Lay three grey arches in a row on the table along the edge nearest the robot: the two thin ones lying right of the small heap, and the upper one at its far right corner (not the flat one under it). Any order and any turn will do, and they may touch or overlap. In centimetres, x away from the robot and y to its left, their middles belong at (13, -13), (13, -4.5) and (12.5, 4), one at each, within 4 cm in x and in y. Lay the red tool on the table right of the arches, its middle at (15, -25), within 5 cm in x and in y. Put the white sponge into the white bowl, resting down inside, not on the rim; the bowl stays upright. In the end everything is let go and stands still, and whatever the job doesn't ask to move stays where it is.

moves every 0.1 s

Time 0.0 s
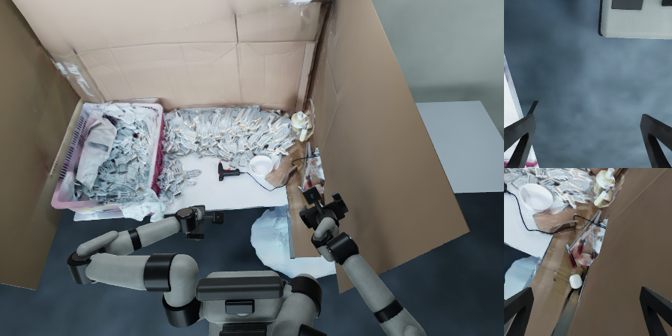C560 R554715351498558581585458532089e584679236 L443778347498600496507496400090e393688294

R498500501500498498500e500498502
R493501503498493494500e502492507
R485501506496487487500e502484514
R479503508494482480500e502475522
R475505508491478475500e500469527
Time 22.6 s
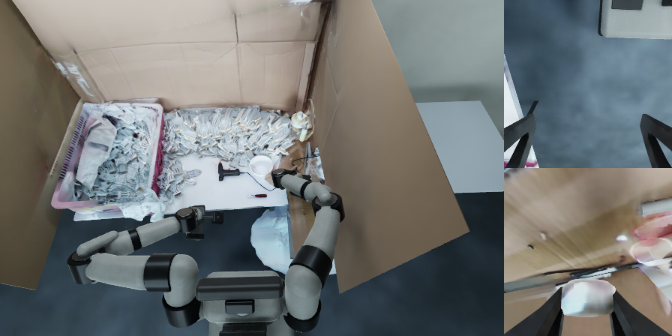C560 R561791388546587482541497591036e556696335 L443778347498600496507496400090e393688294

R481490522506489504500
R480490524507489504500
R478492525508488504500
R480493521506489504500
R480494523506489504500
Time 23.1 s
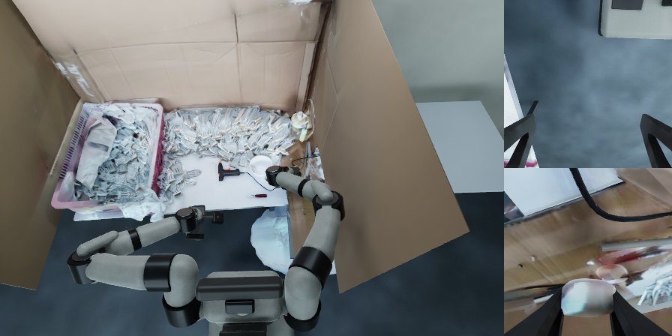C560 R549787399540592500522490597035e556694335 L443778347498600496507496400090e393688294

R477496527508487505500
R481497521507490504500
R479500519506490504500
R475502523506487505500
R477502520505489505500
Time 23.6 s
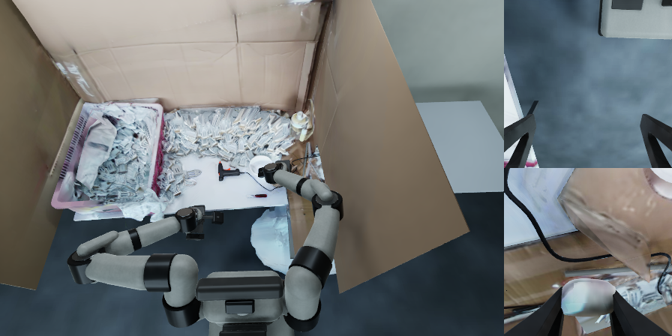C560 R539786409532593516506481598035e555694336 L443778347498600496507496400090e393688294

R479502519506490504500
R477502523507488504500
R478502519506490504500
R476501520506490505500
R475502524507488505500
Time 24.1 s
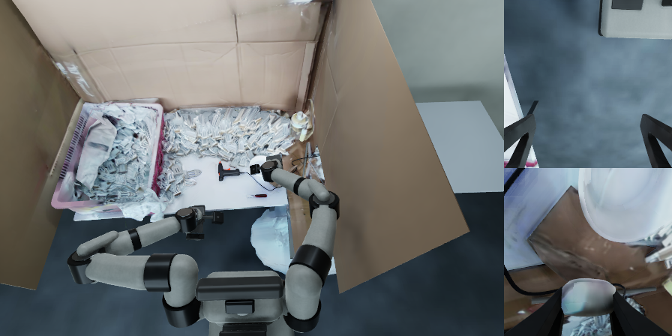C560 R528786418521593530491472595035e554697337 L443778347498600496507496400090e393688294

R479502519505490504500
R478503516505490504500
R479502518506490504500
R480502517505491504500
R486502511503494503500
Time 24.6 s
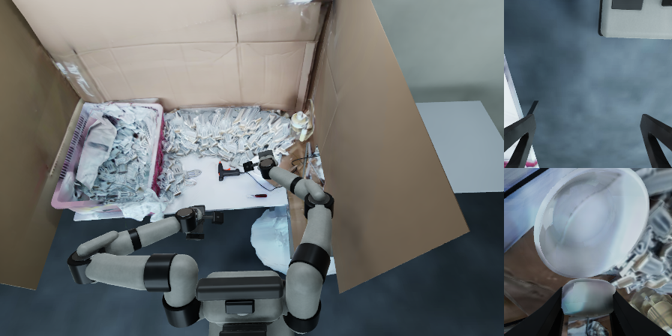C560 R517785428509591541476462589035e550700338 L443778347498600496507496400090e393688294

R488502509503495503500
R489501509503494503500
R490501509503495502500
R492501508502496502500
R491502506502496502500
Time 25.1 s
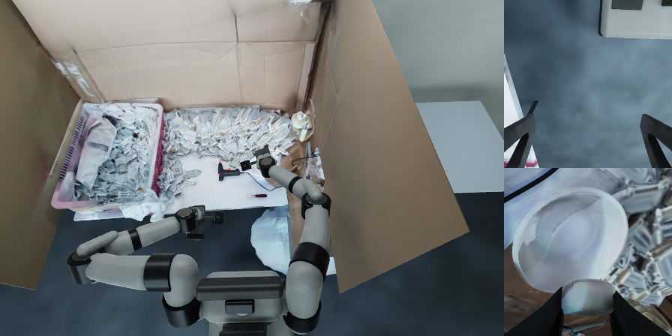C560 R512785432503589545471458586035e548702339 L443778347498600496507496400090e393688294

R492501506502497502500
R492502505502497502500
R492501506502496502500
R495502504502497501500
R498501502
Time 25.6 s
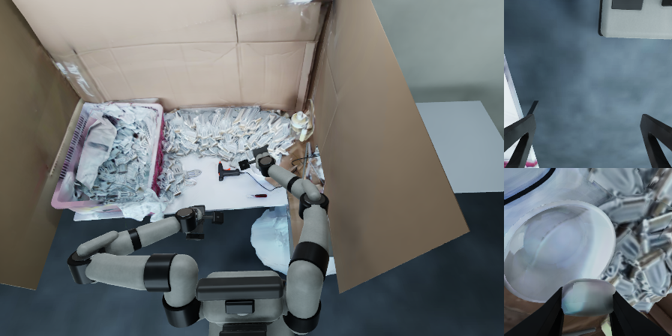C560 R510785434499588547469455584035e547703339 L443778347498600496507496400090e393688294

R498501500
hold
hold
hold
hold
hold
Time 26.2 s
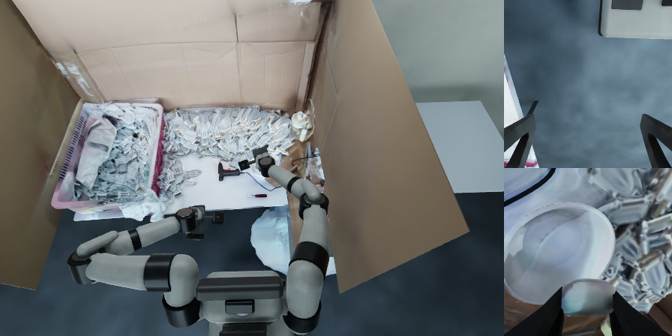C560 R509786434499588547468455583035e546704339 L443778347498600496507496400090e393688294

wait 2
R498512502
R496522503
R494529501
R493527501
R495520502
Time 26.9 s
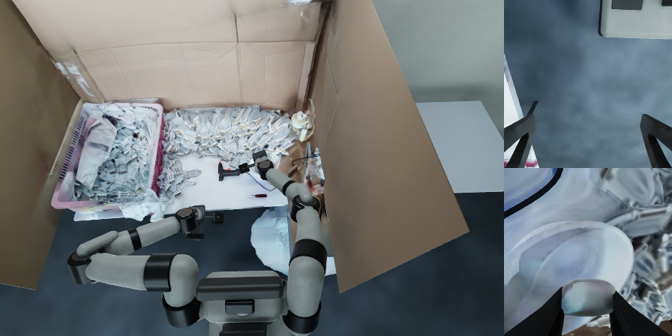C560 R509795435500588548468454583035e541710340 L443778347498600496507496400090e393688294

R496516501
R497509501
R497505500
R498501500499500501516
R498500500499500501516
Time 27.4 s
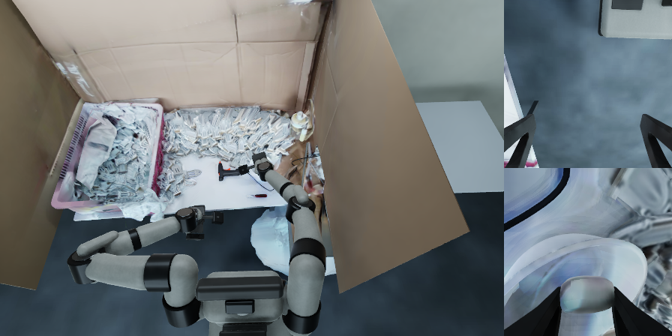C560 R508799436499588548468454583045e538712340 L443778347498600496507496400090e393688294

R499500500500500500510
hold
hold
hold
R500488498
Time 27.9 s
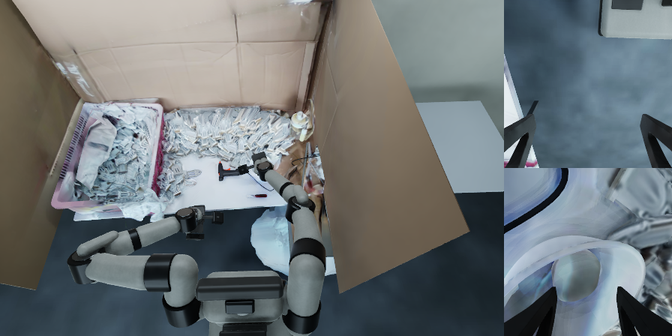C560 R507799435498588547468455583050e538712340 L443778347498600496507496400090e393688294

R501477496
R502467498
R511465501
R511480500
R508493501
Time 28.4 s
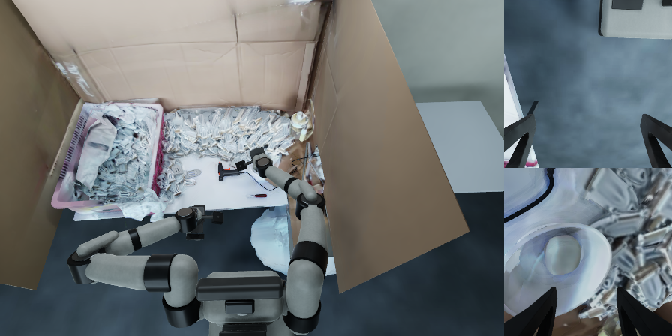C560 R506787434497588548468453582050e545705339 L443778347498600496507496400090e393688294

R506500499
R505501499
R506501499
R505500499
R504501500
R502500500
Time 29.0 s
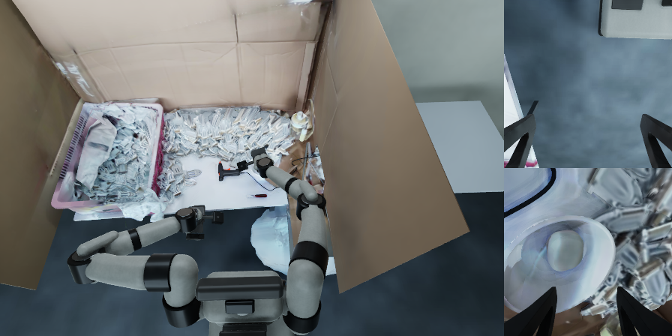C560 R507787434498588548468454583050e545705339 L443778347498600496507496400090e393689294

hold
hold
R513499497498500499500 L496503514500500500461
R526497495497501498500 L491505528500501500461
R524496498 L493504525501501500476
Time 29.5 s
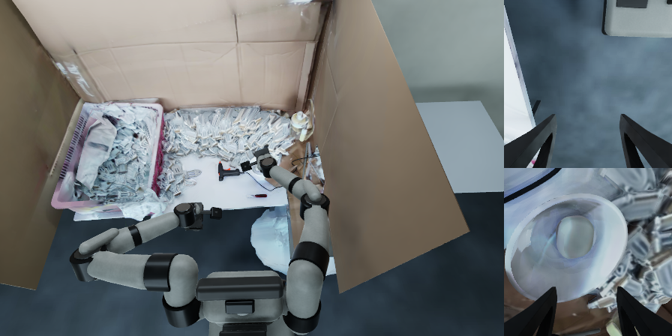C560 R512788433500589546468457584050e548704339 L441779352498600496507496400054e393689296

R520495499498500499500 L494505522
R516496496497499500500 L494507528
R518495495498499499500 L489508537501501500500
R516497497 L495505522e505502510
R515498497498500499500 L496506519e505503510
